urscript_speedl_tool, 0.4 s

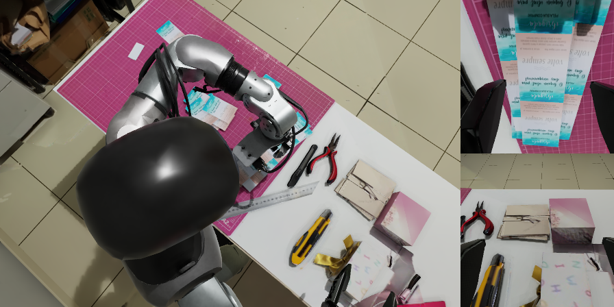R 249 580 -97, 52 28 81, 83 7 -55, 82. L 87 680 192, -1 100 0, -63 -1 78, 60. Camera 748, 0 97 24, 100 0 0

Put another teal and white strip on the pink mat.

speedl(in_tool([0.000, 0.000, 0.000, 0.00, 0.00, 0.00]), a=5) # right
rq_move(0) # right
speedl(in_tool([-0.004, 0.001, 0.013, -0.02, 0.00, 0.00]), a=5) # left
rq_move(72) # left
